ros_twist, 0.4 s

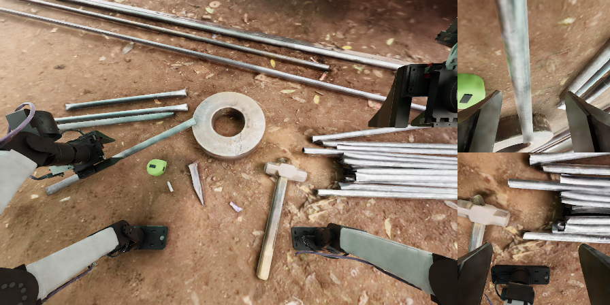R 271 -353 315, 48 0 -88, 1 -100 1, 87. L 279 397 99, 30 7 -95, 84 44 30, 64. Camera 92 0 611, 33 1 -94, 1 -100 0

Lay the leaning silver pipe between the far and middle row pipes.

right_twist: {linear: {x: 0.000, y: 0.000, z: 0.000}, angular: {x: 0.00, y: 0.00, z: 0.00}}
right_gripper: {position: 0.087}
left_twist: {linear: {x: 0.000, y: -0.001, z: -0.013}, angular: {x: 0.00, y: 0.00, z: 0.00}}
left_gripper: {position: 0.063}
